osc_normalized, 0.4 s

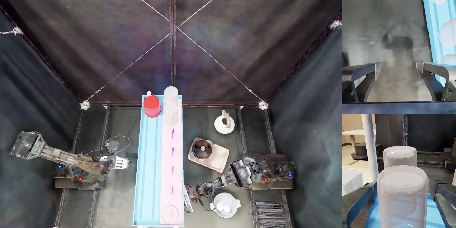R -170 28 134, -33 94 13, 95 33 1, 62. L 44 273 83, 36 -28 -89, -17 -96 23, 62. Camera -208 -7 1213, 43 2 -90, 1 -100 -1

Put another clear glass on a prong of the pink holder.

[0.002, 0.001, -0.002, -0.005, 0.000, -0.001, -0.31, 0.000, 0.000, 0.000, 0.000, 0.000, 0.000, -0.98]
